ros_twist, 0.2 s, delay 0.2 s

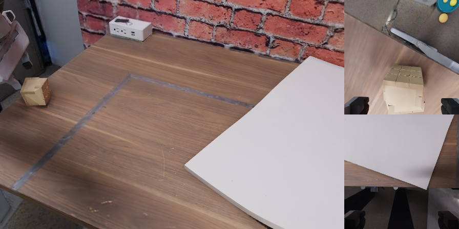R 326 -248 301, -2 -3 -100, 1 -100 3, 78. L 545 681 89, 14 -28 -95, 89 46 -1, 77. Camera 73 54 546, 69 30 -66, 40 -92 0

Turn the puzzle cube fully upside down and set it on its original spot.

right_twist: {linear: {x: 0.000, y: 0.000, z: 0.000}, angular: {x: 0.00, y: 0.00, z: 0.00}}
right_gripper: {position: 0.078}
left_twist: {linear: {x: -0.007, y: 0.012, z: -0.012}, angular: {x: -0.43, y: -0.22, z: 0.00}}
left_gripper: {position: 0.078}
